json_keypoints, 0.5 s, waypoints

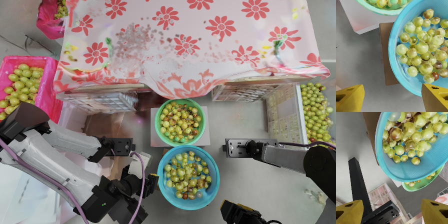R -192 -186 468, 36 29 -89, 32 86 41, 59. L -98 118 460, 19 -32 -93, -30 -92 25, 59. Camera -4 0 1077, 23 6 -97, 1 -100 -6
{"right": {"points": [-234.4, -220.5, 574.9, -204.5, -219.6, 452.2, -179.1, -152.3, 484.1]}, "left": {"points": [-120.6, 155.6, 571.1, -109.3, 81.0, 469.7, -85.9, 154.1, 449.6]}}

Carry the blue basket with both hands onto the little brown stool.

{"right": {"points": [-232.3, -222.3, 582.3, -204.3, -224.2, 459.0, -181.0, -154.0, 489.0]}, "left": {"points": [-120.6, 154.6, 578.3, -110.2, 74.7, 480.9, -87.0, 146.9, 456.7]}}
